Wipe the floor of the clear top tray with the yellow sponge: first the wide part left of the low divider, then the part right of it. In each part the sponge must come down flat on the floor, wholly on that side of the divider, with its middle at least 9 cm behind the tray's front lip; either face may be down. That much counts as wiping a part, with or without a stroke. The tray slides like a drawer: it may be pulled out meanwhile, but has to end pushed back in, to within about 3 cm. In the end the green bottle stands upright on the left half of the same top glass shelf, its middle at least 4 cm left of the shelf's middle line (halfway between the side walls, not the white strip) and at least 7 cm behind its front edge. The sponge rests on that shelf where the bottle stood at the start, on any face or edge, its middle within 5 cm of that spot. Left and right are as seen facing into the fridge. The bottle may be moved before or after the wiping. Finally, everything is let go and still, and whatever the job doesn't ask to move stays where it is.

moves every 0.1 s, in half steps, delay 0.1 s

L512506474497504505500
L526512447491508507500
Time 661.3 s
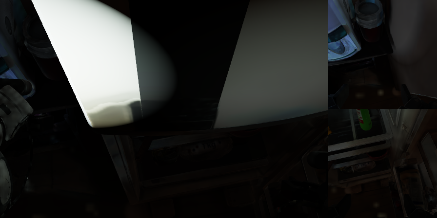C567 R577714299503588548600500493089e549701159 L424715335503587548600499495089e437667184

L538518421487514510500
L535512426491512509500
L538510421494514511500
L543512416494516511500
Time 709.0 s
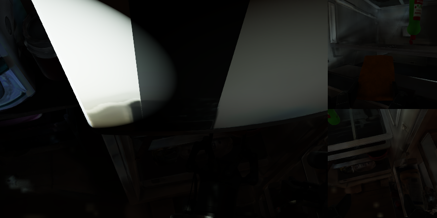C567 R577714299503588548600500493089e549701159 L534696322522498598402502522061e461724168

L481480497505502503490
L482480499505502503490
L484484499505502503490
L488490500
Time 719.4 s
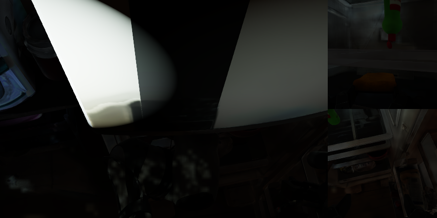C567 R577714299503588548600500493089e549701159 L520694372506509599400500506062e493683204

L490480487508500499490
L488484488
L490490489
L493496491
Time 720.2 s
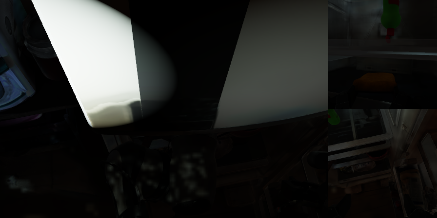C567 R577714299503588548600500493089e549701159 L518691370506505600400500506061e493685203

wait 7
L521502507498502500490
L544502509498506500490
L563502512498508500490
L577506516496510501490
L580508520496510501490
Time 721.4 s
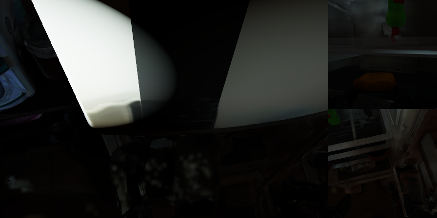C567 R577714299503588548600500493089e549701159 L523690369509505599400500509061e494685203

L581508524496510501490
L579510524496510501490
L581510526494510501490
L581508524494510499490
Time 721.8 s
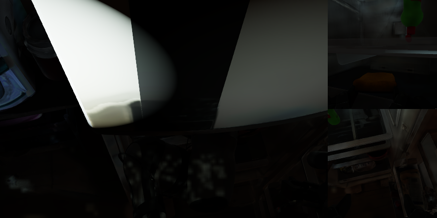C567 R577714299503588548600500493089e549701159 L533690371514504599401499514061e496685206

L583508523494512499490
L583508523494512499490
L583510523494512501490
L585510525494512501490
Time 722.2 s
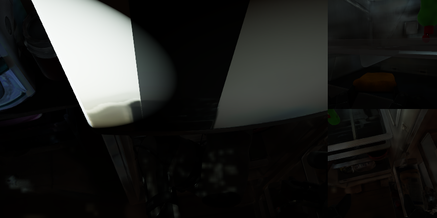C567 R577714299503588548600500493089e549701159 L544691372519505598402500519061e498685209

L585508525494512501490
L585508523494512501490
L585506523494512499490
L585506523494512499490
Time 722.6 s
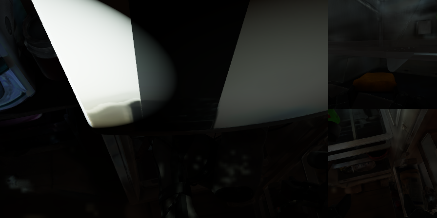C567 R577714299503588548600500493089e549701159 L554691374524505597403499524061e500685213

L582508521494512499490
L576508520494510499490
L568506520494510501490
L564506518494508501490
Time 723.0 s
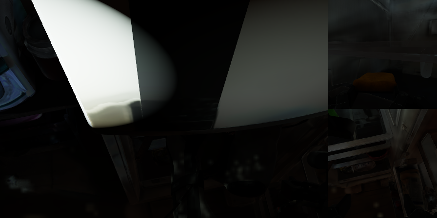C567 R577714299503588548600500493089e549701159 L564691375528505596404499528061e502686217

L560506519492508501490
L547506515492506499490
L532508513492504499490
L519518517490500500490
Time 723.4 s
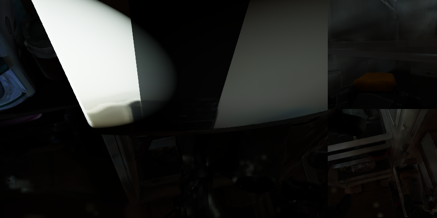C567 R577714299503588548600500493089e549701159 L570691376531505595405499531061e503686220

L512528522486496502490
L510536527484492502490
L511538529484492502490
L511538529486490502490
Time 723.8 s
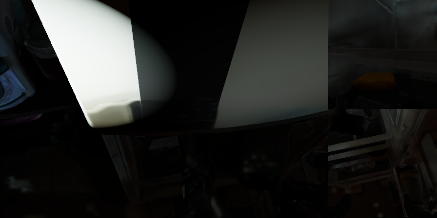C567 R577714299503588548600500493089e549701159 L570694378529509595404499529061e504686221

L509538531488490502490
L507536529488490504490
L508534527490490504490
L508530525492490503490
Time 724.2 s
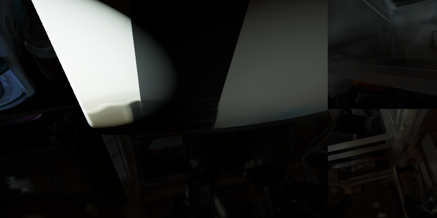C567 R577714299503588548600500493089e549701159 L570699381525515596403500526061e505687223

L509522519496492501490
L509520519496494501490
L507520519496492501490
L505522521494492501490
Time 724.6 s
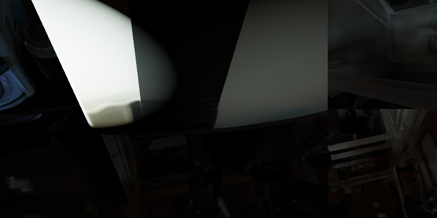C567 R577714299503588548600500493089e549701159 L570701382523518596403500523061e506689223

L507520519494492501490
L507516517496494501490
L508512513
L508510511
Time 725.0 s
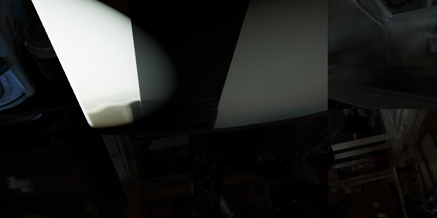C567 R577714299503588548600500493089e549701159 L569703384521520596402500521061e506690224

L508508511
L508508511
L508508511
L507506509
L505504507
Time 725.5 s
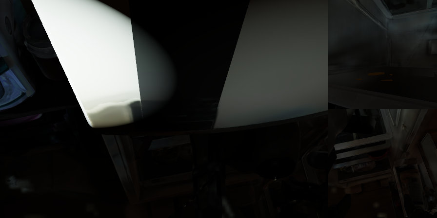C567 R577714299503588548600500493089e549701159 L570704384520520596402500520061e507691224

L503504504
hold
hold
hold
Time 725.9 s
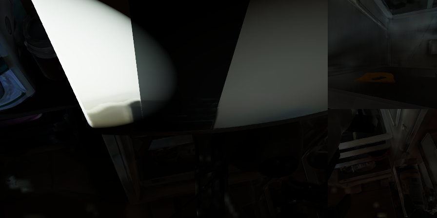C567 R577714299503588548600500493089e549701159 L571704385519520596402500519061e507692225

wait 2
L498484498502500500490
L497470496504500499490
L498454488508504499490
L499442478512506498490
L500452476510506500490
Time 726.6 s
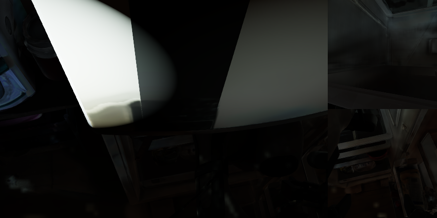C567 R577714299503588548600500493089e549701159 L571702385519519596402501519061e507692225

L501464478508506501490
L497478482506504501490
L492484487504504501490
L490484489504504501490
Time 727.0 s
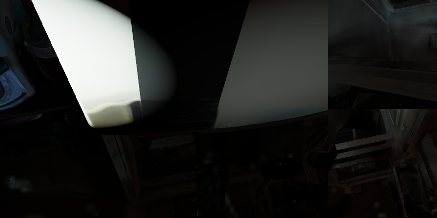C567 R577714299503588548600500493089e549701159 L572699384520517596402501520061e507692224

L490484489504504501490
L490488489
L492492489
L497496492
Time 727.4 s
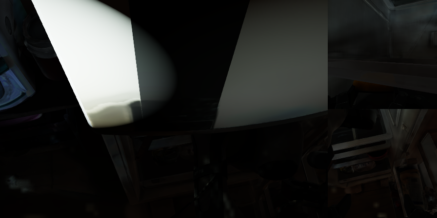C567 R577714299503588548600500493089e549701159 L571697383521515597402500521061e507691223

L499500496
hold
hold
hold
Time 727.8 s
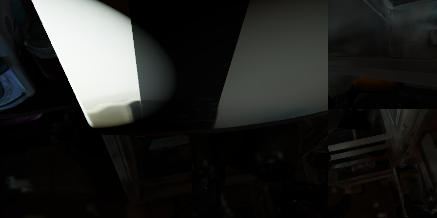C567 R577714299503588548600500493089e549701159 L570697382522515596402500522061e506690222

L504502501
L504502501
L504502501
L504502501
L504502501
L504502501
L504502501
hold
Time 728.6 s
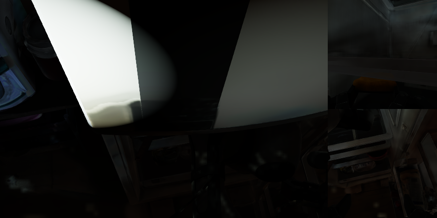C567 R577714299503588548600500493089e549701159 L570697382522516596402500522061e506690223

hold
hold
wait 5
L492500475498506500490
L487502443496512503490
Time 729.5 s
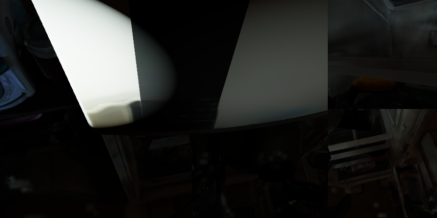C567 R577714299503588548600500493089e549701159 L571697382522515596403500523061e505689222

L484504438496512503490
L475510417492514503490
L469514404488516504490
L467514416491514506490
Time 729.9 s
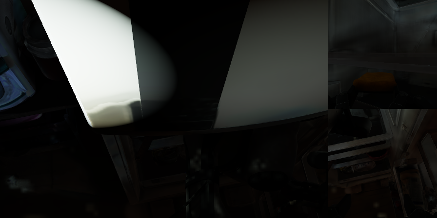C567 R577714299503588548600500493089e549701159 L571696375528515595404500528061e502684219

L462514411489516506490
L459514407489516508490
L462514423491514506490
L460516415491516506490
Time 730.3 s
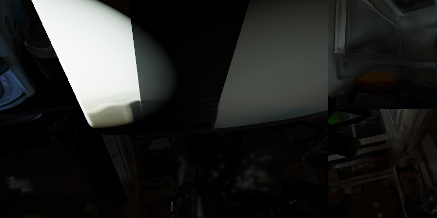C567 R577714299503588548600500493089e549701159 L569696363535519592407500536061e493675212

L461516409491516506490
L464514425493514505490
L463514417491516507490
L462514411491518507490
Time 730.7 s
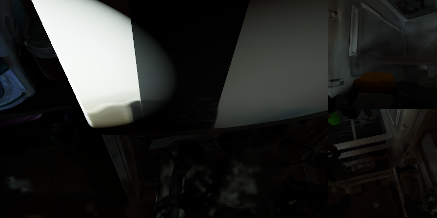C567 R577714299503588548600500493089e549701159 L567697352542522588410500543061e482667208

L464512427493514505490e417464464
L463520419491514506490e413468463
L462524415490514504490
L464522423492512501490
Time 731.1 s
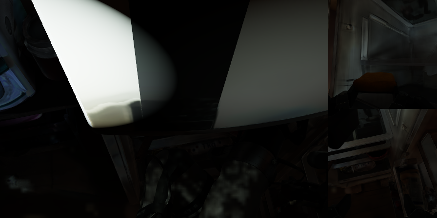C567 R577714299503588548600500493089e549701159 L564698342548527583414499550061e472661204

L475548445490504502490
L484572474488496504490
L489588498489490506490
L491592522489486506490
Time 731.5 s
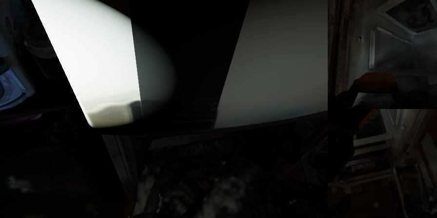C567 R577714299503588548600500493089e549701159 L564704333551532580416500554061e466659202

L490592542489482506490
L489586556489480506490
L491558548492482503490
L490554554492482503490
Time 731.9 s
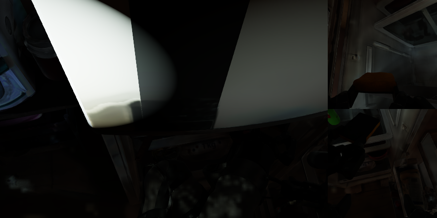C567 R577714299503588548600500493089e549701159 L564718337547538580414499551061e473661205

L491558558492482503490
L490568566492482503490
L488556554494484503490
L485556559494484503490
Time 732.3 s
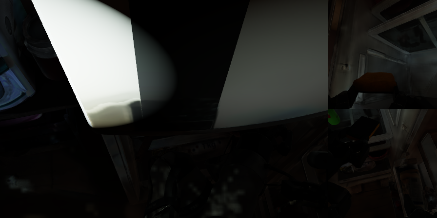C567 R577714299503588548600500493089e549701159 L564727345542542580411500546061e480663211

L486556563494484503490
L485566571494484503490
L485554561496486503490
L482554566496488503490
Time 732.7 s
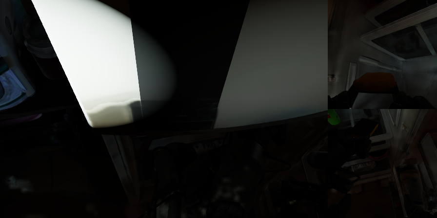C567 R577714299503588548600500493089e549701159 L563735352538546581409500542061e486665218

L482556568498490502490
L481564574498490502490
L483554561500490502490
L480556566500492502490
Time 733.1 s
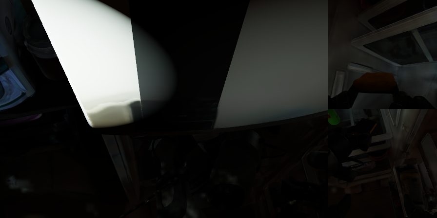C567 R577714299503588548600500493089e549701159 L561742361534548580408501539061e492666226

L479558570500492502490
L476568577501492504490
L476558567503492504490
L474560569505494503490
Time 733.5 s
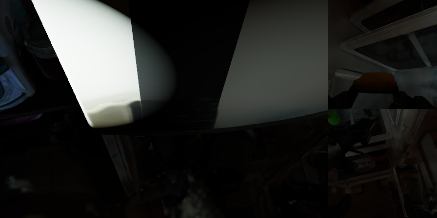C567 R577714299503588548600500493089e549701159 L559749370533550580407502537061e496668235

L475566571505496503490
L473572575505496503490
L474566567503496504490
L479566558503496504490
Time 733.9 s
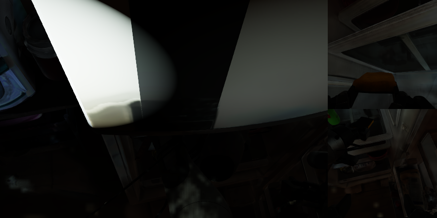C567 R577714299503588548600500493089e549701159 L557755379532550581407502536061e499672244

L485564547
L490564538
L491562534
L490552526
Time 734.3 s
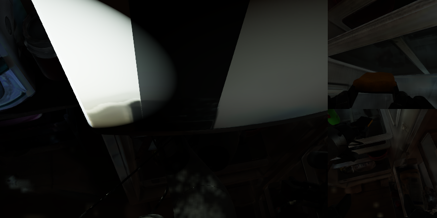C567 R577714299503588548600500493089e549701159 L556760385532550581407502536061e502675251

L489550522
L491546520
L491548518
L491548518e529554502
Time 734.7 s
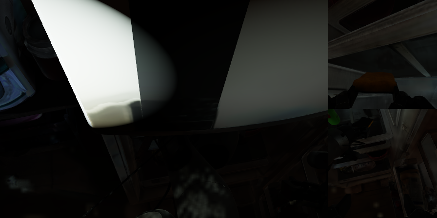C567 R577714299503588548600500493089e549701159 L556763387532549581407502536061e503678253

L489550518e529554504
L487546518
L485538519505496505490
L482534517503496506490
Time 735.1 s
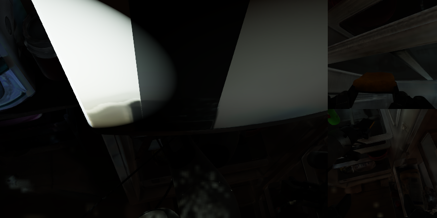C567 R577714299503588548600500493089e549701159 L557766387532550581407502536061e505681254

L482532515503496506490
L482530513503496504490
L480530511503496504490
L480530511503496506490
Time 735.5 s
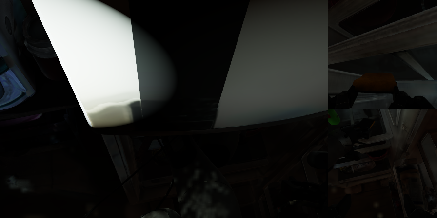C567 R577714299503588548600500493089e549701159 L557766388533549581407502536061e505682254

L480530511501496506490
L481528509501496506490
L485524504
L488516502
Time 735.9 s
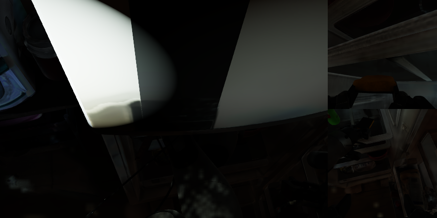C567 R577714299503588548600500493089e549701159 L556769389531549582406501535061e507685254

L494508499
L497500496
L499496496
L499494496
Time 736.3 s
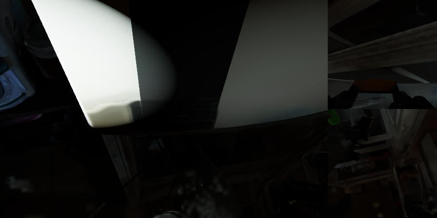C567 R577714299503588548600500493089e549701159 L555771390530549582406500535061e508687254

L501494496
L501494496
L501494494
L501494494
L501494496
L499496496
L499496496
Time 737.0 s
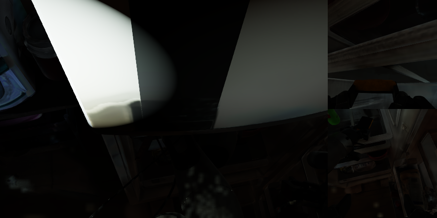C567 R577714299503588548600500493089e549701159 L555770390530549582406499535061e508687253

L497498496
L497498496
hold
hold
hold
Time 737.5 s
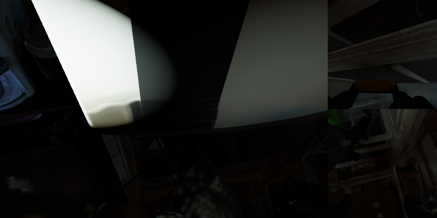C567 R577714299503588548600500493089e549701159 L555770389530549582406500534061e507686253

L502500500500500500521
L502502500500502500521
L502502500500502500521
L502502500500502500514
